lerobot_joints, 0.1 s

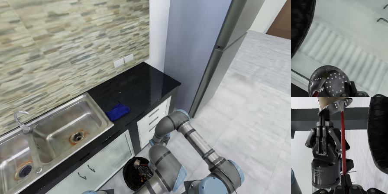R joints -65 -179 -80 -101 148 -90, 281 -66 -417, -84 54 1, -1 -1 -100, 5. L joints -149 -171 -98 -88 157 59, 263 88 -374, 58 81 -2, -43 33 84, 6. Camera -53 5 872, 68 -3 -73, -8 -100 -3
{"right_j1.pos": -64.9, "right_j2.pos": -179.0, "right_j3.pos": -80.0, "right_j4.pos": -101.5, "right_j5.pos": 148.1, "right_j6.pos": -89.8, "right_grip.pos": 6, "left_j1.pos": -148.8, "left_j2.pos": -171.3, "left_j3.pos": -98.4, "left_j4.pos": -87.5, "left_j5.pos": 157.0, "left_j6.pos": 59.2, "left_grip.pos": 7}

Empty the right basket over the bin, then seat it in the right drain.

{"right_j1.pos": -65.7, "right_j2.pos": -180.7, "right_j3.pos": -79.8, "right_j4.pos": -100.0, "right_j5.pos": 147.4, "right_j6.pos": -89.9, "right_grip.pos": 0, "left_j1.pos": -148.8, "left_j2.pos": -171.3, "left_j3.pos": -98.5, "left_j4.pos": -87.4, "left_j5.pos": 157.0, "left_j6.pos": 59.3, "left_grip.pos": 0}
